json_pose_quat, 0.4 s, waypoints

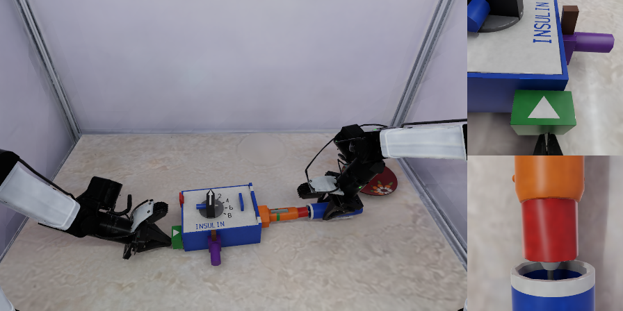R 344 -222 53, 1 39 -92, 99 13 7, 40. L 264 172 35, 7 -86 -51, -99 -13 7, 0. Camera -169 10 665, 77 0 -64, 0 -100 0
{"right": {"position": [0.344, -0.222, 0.053], "rotation": [0.124, -0.640, -0.742, -0.155], "gripper": 0.040}, "left": {"position": [0.264, 0.172, 0.035], "rotation": [0.350, 0.665, -0.560, 0.349], "gripper": 0.000}}

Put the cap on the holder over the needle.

{"right": {"position": [0.340, -0.200, 0.053], "rotation": [0.126, -0.640, -0.742, -0.156], "gripper": 0.035}, "left": {"position": [0.263, 0.173, 0.035]}}
